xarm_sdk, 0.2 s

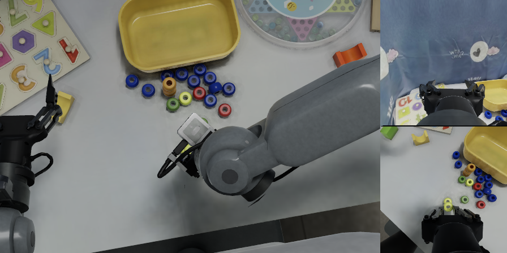R 266 -48 55, 20 16 -97, 64 -77 0, 27. L 419 218 213, 95 -13 -28, -14 -99 -1, 89. Camera 130 -20 1080, 18 -3 -98, -18 -98 0
right.set_servo_cartesian([265.8, -47.7, 54.9, 179.9, -15.0, 40.1])
right.set_gripper_position(257)
left.set_servo_cartesian([419.4, 217.8, 212.6, -178.1, -74.0, -10.0])
left.set_gripper_position(850)

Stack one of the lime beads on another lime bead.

right.set_servo_cartesian([277.7, -40.1, 42.3, 179.9, -14.9, 40.0])
right.set_gripper_position(66)
